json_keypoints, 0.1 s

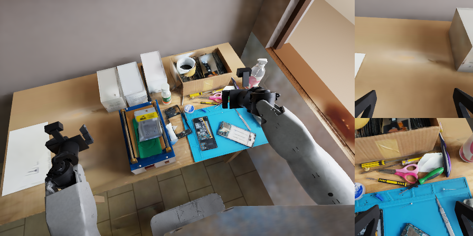R 480 -297 160, 63 -13 -76, -22 -98 -2, 89. L 551 340 128, 90 6 -44, 7 -100 0, 89. Base. Head -18 62. Camera 178 37 744, 43 -14 -89, -32 -95 -1
{"right": {"points": [404.5, -281.8, 252.0, 492.2, -244.0, 161.1, 468.5, -350.4, 159.4]}, "left": {"points": [443.4, 332.1, 180.8, 555.0, 285.3, 128.5, 547.2, 394.2, 128.4]}, "base": [0.0, 0.0, 0.000], "head": [-0.317, 1.087]}

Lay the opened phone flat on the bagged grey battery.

{"right": {"points": [404.8, -284.8, 256.2, 489.5, -247.7, 162.2, 465.0, -353.9, 161.5]}, "left": {"points": [443.8, 330.9, 180.4, 555.2, 283.7, 128.0, 547.7, 392.7, 127.6]}, "base": [-0.1, -0.2, 0.000], "head": [-0.317, 1.090]}
